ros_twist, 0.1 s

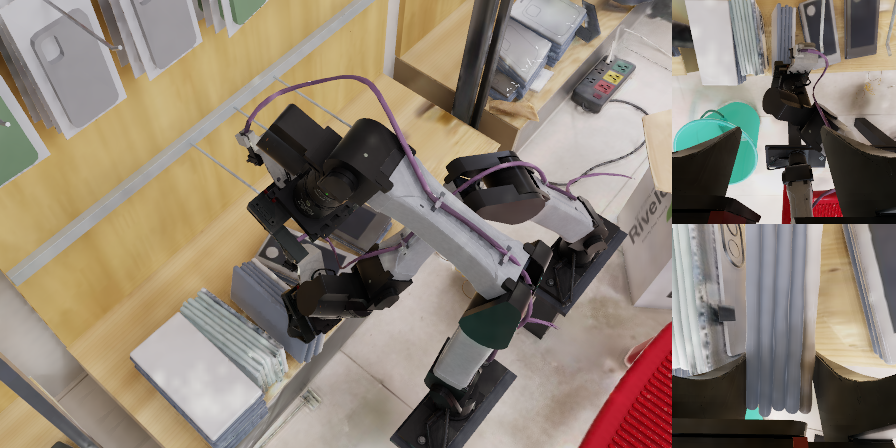R 308 236 85, 67 21 -71, 0 -96 -29, 57. L 271 235 439, 46 1 -89, 0 -100 -1, 87. Camera -104 596 1274, 36 -40 -84, -75 -67 0

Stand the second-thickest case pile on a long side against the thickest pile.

right_twist: {linear: {x: 0.017, y: -0.001, z: -0.007}, angular: {x: 0.02, y: 0.00, z: -0.02}}
right_gripper: {position: 0.019}
left_twist: {linear: {x: 0.000, y: 0.000, z: 0.000}, angular: {x: 0.00, y: 0.00, z: 0.00}}
left_gripper: {position: 0.087}
